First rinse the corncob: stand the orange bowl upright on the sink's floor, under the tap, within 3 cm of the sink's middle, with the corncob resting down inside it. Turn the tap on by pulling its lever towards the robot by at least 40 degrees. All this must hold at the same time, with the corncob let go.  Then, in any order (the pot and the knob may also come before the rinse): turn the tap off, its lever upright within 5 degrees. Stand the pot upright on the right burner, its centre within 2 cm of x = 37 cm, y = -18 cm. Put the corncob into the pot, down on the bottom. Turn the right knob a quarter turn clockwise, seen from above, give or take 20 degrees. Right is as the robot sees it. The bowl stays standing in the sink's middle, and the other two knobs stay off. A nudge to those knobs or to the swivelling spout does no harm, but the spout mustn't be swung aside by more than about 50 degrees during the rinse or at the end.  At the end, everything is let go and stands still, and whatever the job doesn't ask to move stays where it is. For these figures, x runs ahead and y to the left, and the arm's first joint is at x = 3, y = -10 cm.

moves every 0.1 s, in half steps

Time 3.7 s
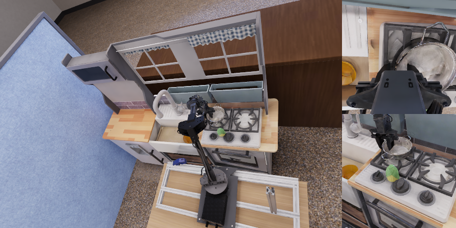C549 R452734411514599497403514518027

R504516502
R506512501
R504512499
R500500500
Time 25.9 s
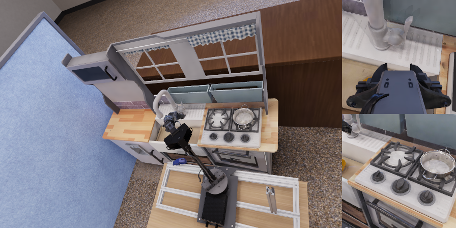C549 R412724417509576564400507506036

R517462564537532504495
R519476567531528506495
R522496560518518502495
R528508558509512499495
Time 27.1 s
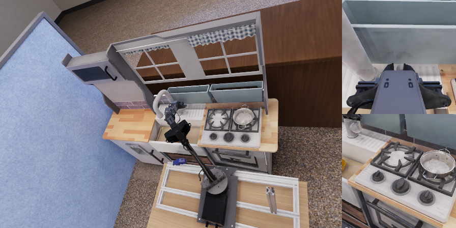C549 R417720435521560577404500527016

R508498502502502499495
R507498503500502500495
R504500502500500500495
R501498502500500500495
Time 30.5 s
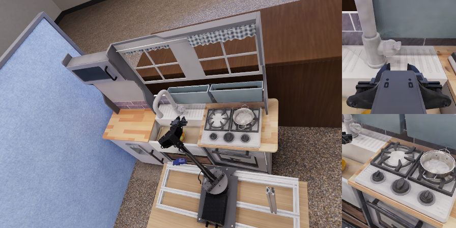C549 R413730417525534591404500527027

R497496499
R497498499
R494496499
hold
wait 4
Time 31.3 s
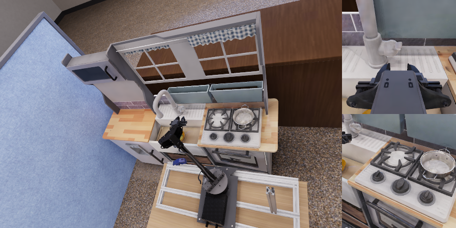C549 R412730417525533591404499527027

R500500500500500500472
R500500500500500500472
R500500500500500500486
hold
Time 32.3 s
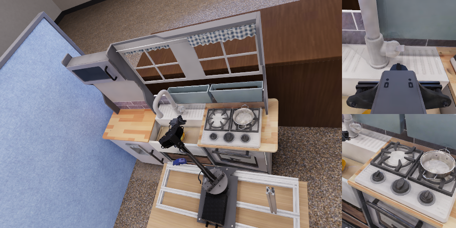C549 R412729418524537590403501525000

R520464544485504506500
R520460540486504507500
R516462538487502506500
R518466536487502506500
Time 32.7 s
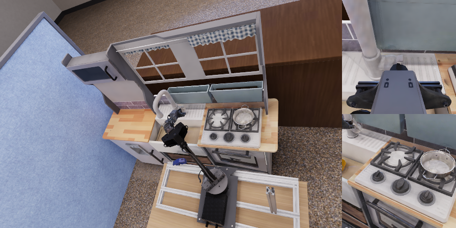C549 R414722426524550583404502527000

R515476533489502505500
R516482530493502505500
R513488525495502503500
R514494520
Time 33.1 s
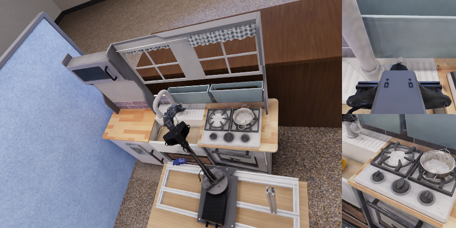C549 R416719430524555580404501528000

R511500512
R508502509
R506502505
R506502505
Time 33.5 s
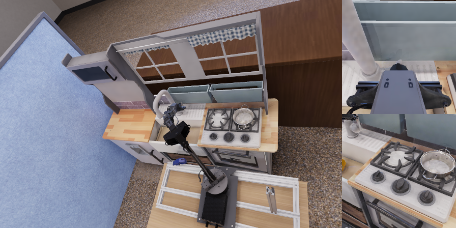C549 R416718431524555580404501528000

R508504504
R508502504
R505500504
R504502502
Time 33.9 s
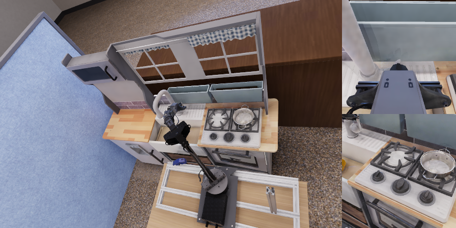C549 R417718431524555580404501528000

hold
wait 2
R494498485497498499514
R491496470497498499508
R486500451490494500514
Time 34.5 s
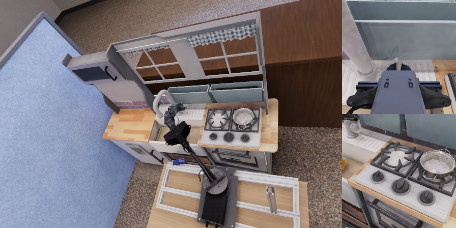C549 R418718429524557578404501529010

R483502436483488497509
R482514438471476493518
R483524444462466494513
R491528455462464497517
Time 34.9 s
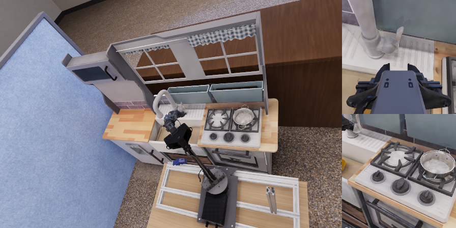C549 R414723418513574566401511507031

R496528459462464497512
R501526466468470500513
R506520474475476503508
R504514481481482501507
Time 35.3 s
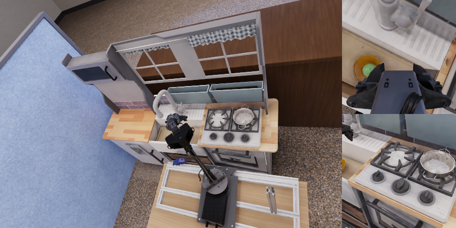C549 R413729412500588548402511481047

R504508488488490501500
R503504493494496502500
R504502495
R502500496
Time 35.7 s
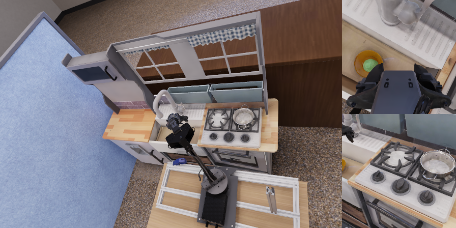C549 R413730411498589545403509477049

R499500496
R501500494
R502500496
hold
hold
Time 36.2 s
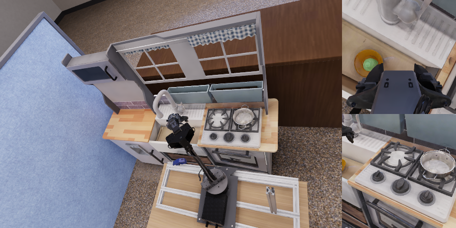C549 R413730410498589545403509478049

hold
R491510497497496499500
R479520495496490501500
R457540491489482502500
R442556486486476505500
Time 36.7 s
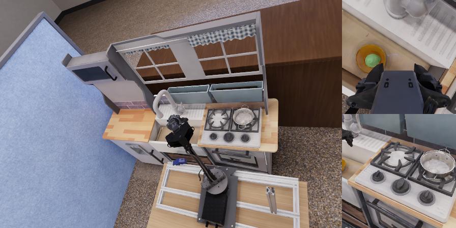C549 R411735409494592539405506471049

R431570484486472505500
R424572484487468506500
R437578490491476504500
R456580496494486502500
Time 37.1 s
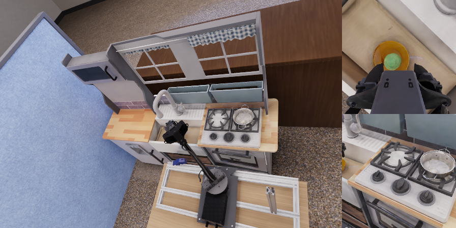C549 R399749407484594530411500454049

R473568499497492499500
R484556501
R488540503
R487528502
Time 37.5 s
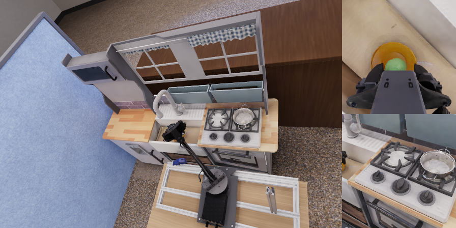C549 R397759408484595528412499453049

R490516500500498500495
R492508498501498502495
R492504498501498502493
R493504497500496500493
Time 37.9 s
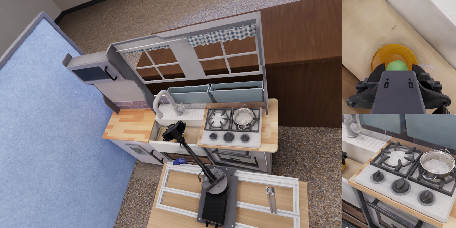C549 R396760409483594529412499453042

R493504497500498500493
R493504497500498500493
R496502498500498500493
R496500498500500500493
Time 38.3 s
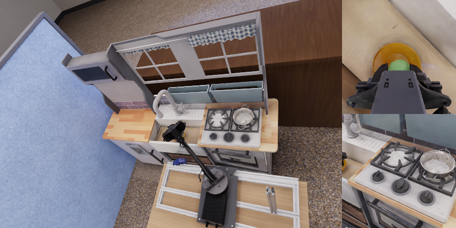C549 R396760408483595528412499452034

R497500499500498500493
R497500499500498500493
R500500500500500500495
R498500501500500500506
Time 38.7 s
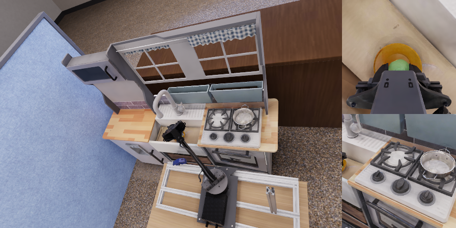C549 R396760408483594528413499452033

hold
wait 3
R503482498
R505462494
R520428491
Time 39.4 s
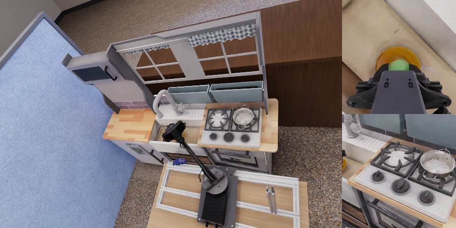C549 R395756409482594530413499451033

R531400489
R557390488
R575388490
R600398494501514502500
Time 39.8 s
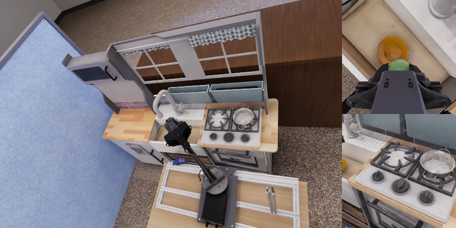C549 R402738405481594529415499448033

R609410496501522502500
R612428494500528500500
R616442496499534498500
R622456494501538497500
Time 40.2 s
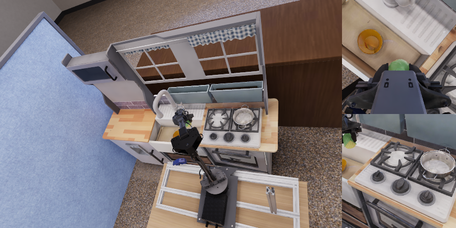C549 R425722404487594532406499465033

R621462492502542499500
R624470490499540498500
R625472492501538497500
R630480488499538498500
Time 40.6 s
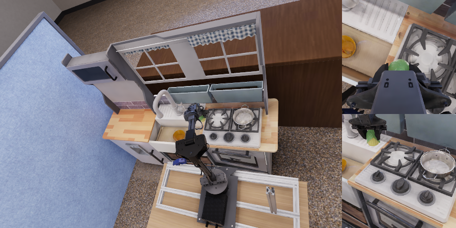C549 R448717403496593535400499491033

R631486486500538500500
R634492483500538500500
R632494485499534498500
R627496484498534501500
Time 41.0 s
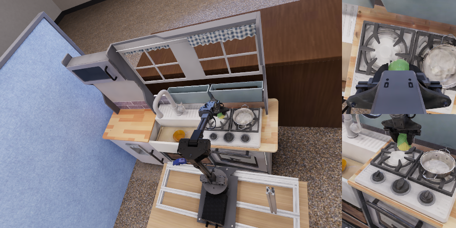C549 R472715400506594535401502512033

R620500484498532501500
R600508483498524501500
R584512484499520503500
R560514485499512503500
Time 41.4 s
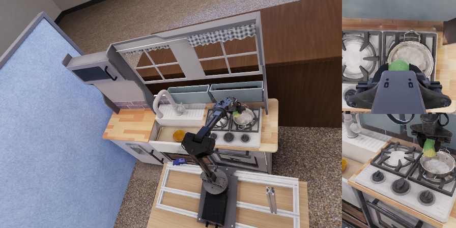C549 R490717397510594533403501525033

R544516487498508501500
R523510491
R511502495
R507498495
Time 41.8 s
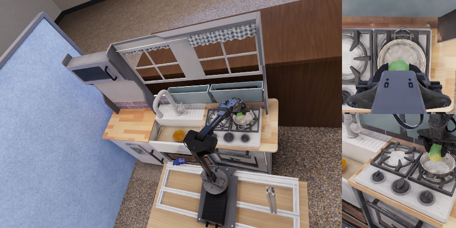C549 R493719396510594532404501527033

R507500495
R507500495
R505498497
R505498497
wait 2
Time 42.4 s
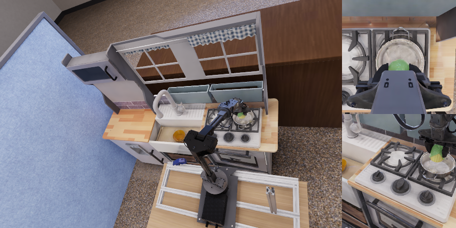C549 R494719395510594532404501527033

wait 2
R500518500
R502534499
R502542499
R501542497
